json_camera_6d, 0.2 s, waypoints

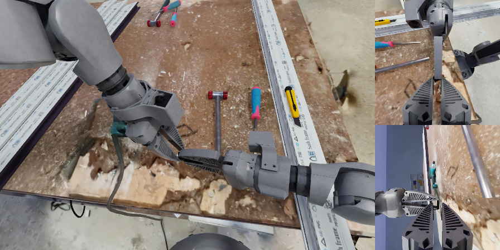R -2 85 468, -85 -7 52, 38 61 70, 25. L -27 75 475, 41 61 68, -36 79 -50, 24. Camera 537, -12 -52 -85
{"right": {"position": [-0.002, 0.085, 0.468], "rotation": [0.367, -0.789, 0.493, 0.376, 0.610, 0.698], "gripper": 0.025}, "left": {"position": [-0.027, 0.075, 0.475], "rotation": [0.838, 0.045, -0.544, -0.364, 0.788, -0.497], "gripper": 0.024}}

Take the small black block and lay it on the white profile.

{"right": {"position": [-0.001, 0.086, 0.468], "rotation": [0.365, -0.789, 0.494, 0.376, 0.610, 0.697], "gripper": 0.020}, "left": {"position": [-0.027, 0.075, 0.474], "rotation": [0.839, 0.052, -0.542, -0.365, 0.792, -0.489], "gripper": 0.019}}
